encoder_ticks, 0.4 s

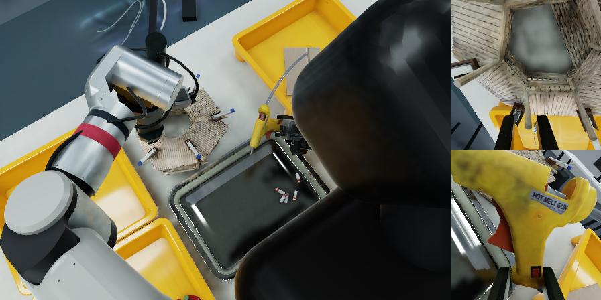R joints 5 -27 17 -113 -29 18 -140, 302 -156 86, 74 40 -54, 66 -60 46, 29. L joints -88 40 -69 -72 61 78 131, 470 118 143, 19 10 -98, -97 17 -17, 19. Camera 89 156 891, 28 -19 -94, -57 -82 0
2105,1737,2240,763,1722,2253,458,29,1042,2505,1258,1223,2740,2930,3544,19

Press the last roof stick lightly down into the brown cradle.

2105,1737,2240,763,1722,2253,458,0,1044,2501,1256,1227,2737,2928,3546,20
